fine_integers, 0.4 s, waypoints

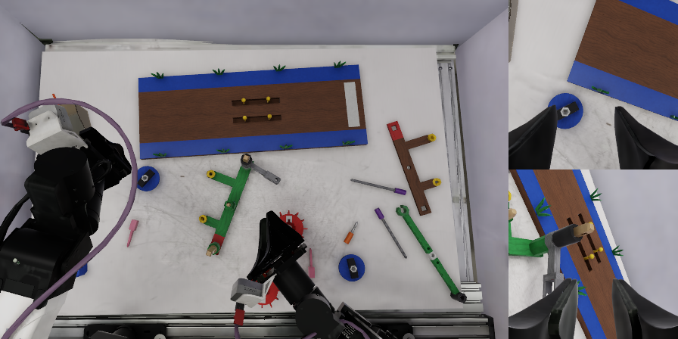R 289 -36 204, 77 61 -18, 46 -34 82, 27. L 420 262 262, 76 24 -61, 40 -91 14, 39. Camera 310 -6 841, 13 -1 -99, 0 -100 1
28911,-3567,20396,15268,16742,18703,2702,42031,26226,26181,-26855,-6645,-13686,3944

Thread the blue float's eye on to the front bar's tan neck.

28913,-3570,20396,15268,16741,18703,2814,43170,39094,33667,-21926,-14370,-16259,4028
